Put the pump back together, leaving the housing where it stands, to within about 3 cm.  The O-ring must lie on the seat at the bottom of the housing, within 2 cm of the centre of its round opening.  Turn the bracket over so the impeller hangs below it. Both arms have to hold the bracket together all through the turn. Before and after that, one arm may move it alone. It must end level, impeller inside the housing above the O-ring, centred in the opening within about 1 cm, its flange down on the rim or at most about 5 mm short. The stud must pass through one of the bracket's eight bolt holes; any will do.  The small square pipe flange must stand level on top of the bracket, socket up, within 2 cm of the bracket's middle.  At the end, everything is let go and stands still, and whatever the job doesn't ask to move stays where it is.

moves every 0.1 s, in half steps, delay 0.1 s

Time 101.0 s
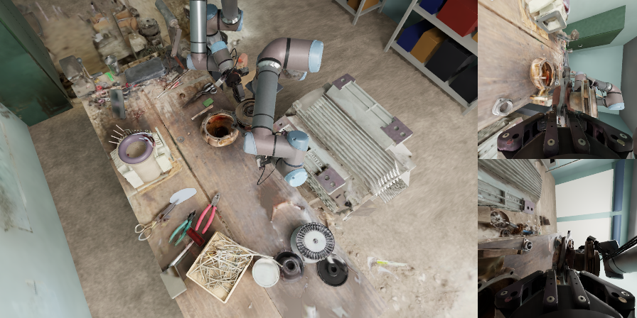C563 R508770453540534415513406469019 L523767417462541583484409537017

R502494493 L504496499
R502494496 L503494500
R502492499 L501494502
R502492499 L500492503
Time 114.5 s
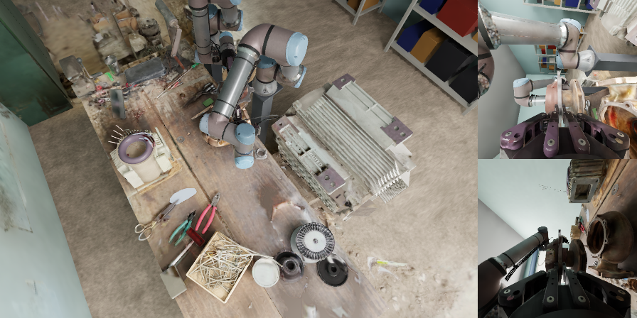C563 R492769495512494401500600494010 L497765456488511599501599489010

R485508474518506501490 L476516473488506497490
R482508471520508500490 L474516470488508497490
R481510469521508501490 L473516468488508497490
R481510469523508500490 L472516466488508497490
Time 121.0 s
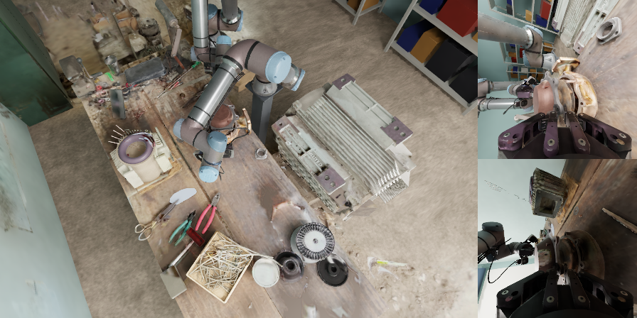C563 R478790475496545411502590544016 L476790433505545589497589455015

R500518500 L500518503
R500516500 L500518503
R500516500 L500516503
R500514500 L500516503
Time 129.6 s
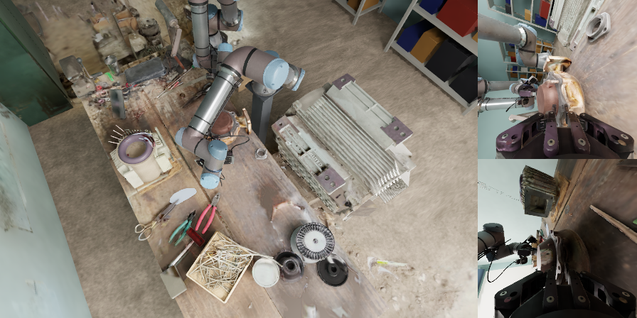C563 R479802477495544410502590544021 L476800431505544589498590456020

R501500514 L502502486
R500498520 L501502482
R501496524 L500502477
R502490529 L501494469
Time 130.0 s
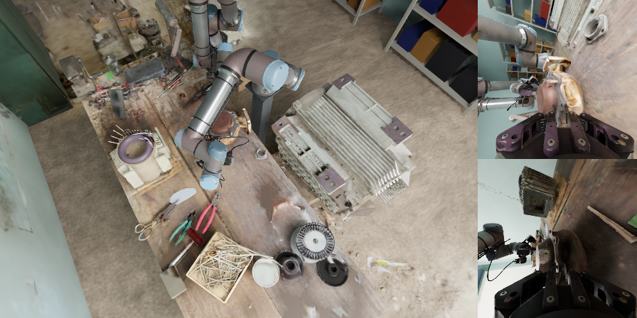C563 R479803478495545411502589545021 L476800429505544589498590456020

R502484532 L502488466
R501480534 L504482462
R501476534 L502478460
R501480527 L504484469
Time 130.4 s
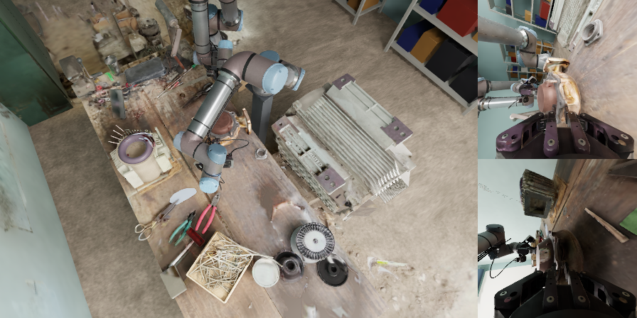C563 R479801482495545411502589545021 L476799425505544589498590456020

R501478524500500500508 L513484477
R501476524500500500508 L525486486
R501474524500500500508 L534486492
R502472526500500500508 L542486495
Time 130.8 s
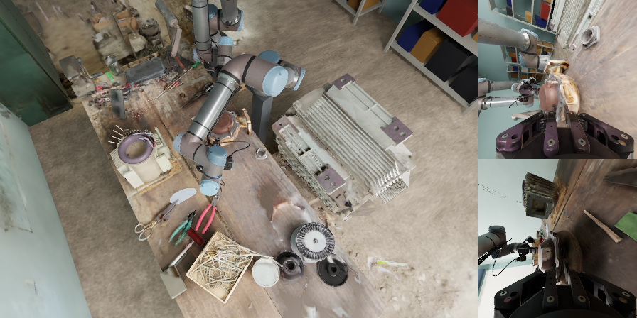C563 R479799485495545411502590545024 L477796422505544590498590456020

R501472527 L545482496
R501474524 L543482497
R501470524500500500527 L544484501
R501468522500500500527 L545486506
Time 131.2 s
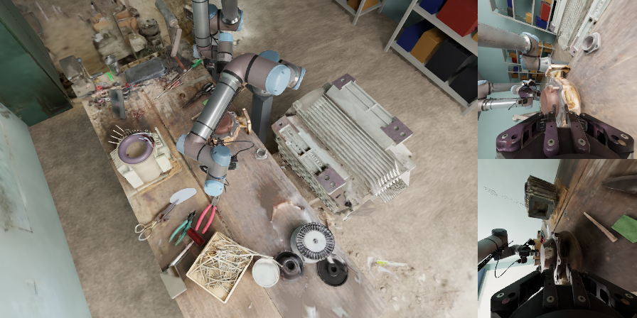C563 R479796488495545411502589545029 L482795422505544590498590456020

R501464522500500500527 L547488509
R500462520500500500527 L547490512
R500462520500500500514 L548492513497500500500
R500462520 L548492513
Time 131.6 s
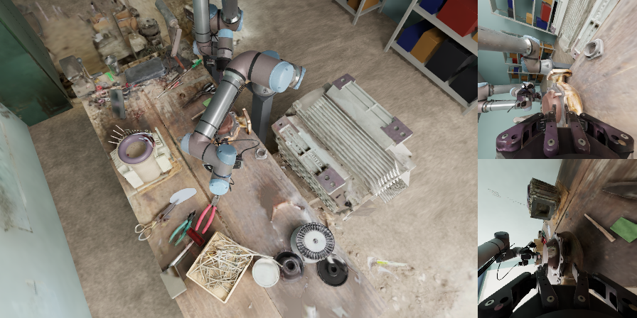C563 R479792491495545411502589545056 L487793423505544590498590456020

R500462520 L548492513
R502466519 L545494513
R502464519500500500522 L546496510496500501506
R502464519500500500522 L547500509491500502506
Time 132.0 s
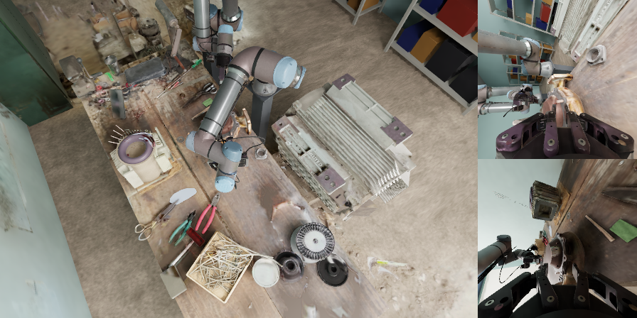C563 R479787493495545411502589545056 L493792424505545589498589455020

R502464519500500500522 L547504509487500503506
R502462519500500500522 L549506508484500502506
R502462519500500500508 L550506509483502501500
R502462519 L550506509483502501500
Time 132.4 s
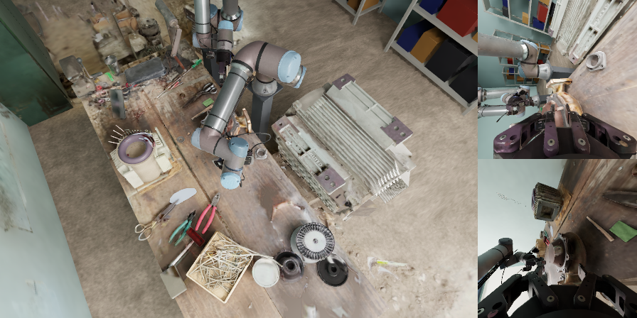C563 R480783495495545411502589545078 L498792425505549587497587451026

R501470514 L540506507487502500500
R501472514500500500509 L538512504481502502507
R501472514500500500509 L537518502474502502507
R502470516500500500509 L537524499467502503507
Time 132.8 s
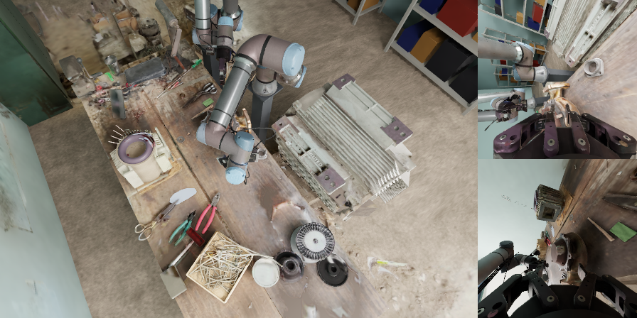C563 R480779497495545411502589545078 L503793426505555583496583445026

R500476513500500500509 L530520500471500502507
R500484510 L532522498470500503509
R500490507 L533524497467500503506
R501496504 L536526498464502502506
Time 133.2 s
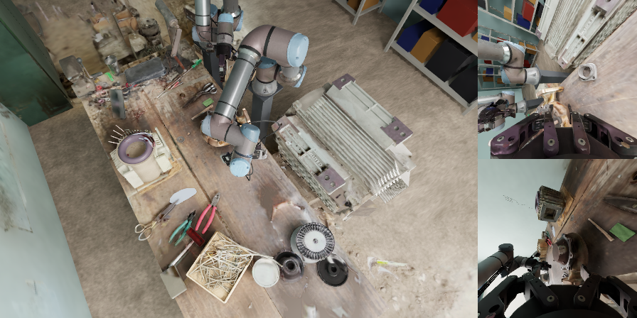C563 R480776498495545411502589545087 L507796426505565575495576435033

L540528497460502503513
L540530497460502503509
L542532495458502505507
L542532495458502505513
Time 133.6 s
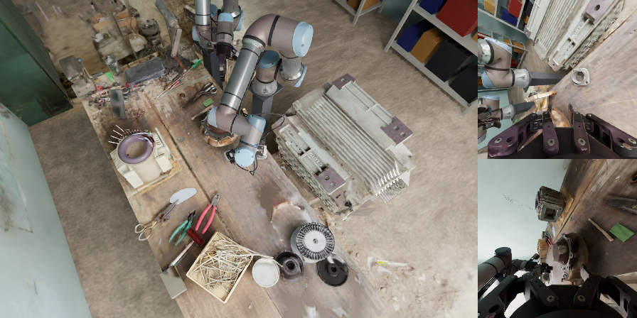C563 R480776498495545411502589545087 L511799426504577564493564424040

L542532495457502503509
L542532495457502503506
L542530495457502503513
L540530497460502503509
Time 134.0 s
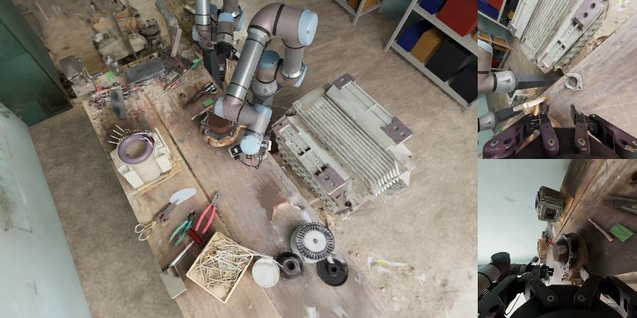C563 R480776499495545411502589545087 L516803425504587549491549413050

L539528498462502504506
L533524497467502503506
L530522497470502503510
L529520498471502502506
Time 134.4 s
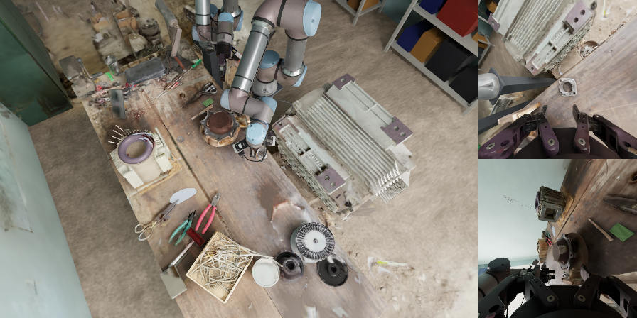C563 R480776499495545411502589545087 L521806425503594534489535407058

L526518498474502502507
L524516499476502501507
L522516499478502501500
L520514500481500502500
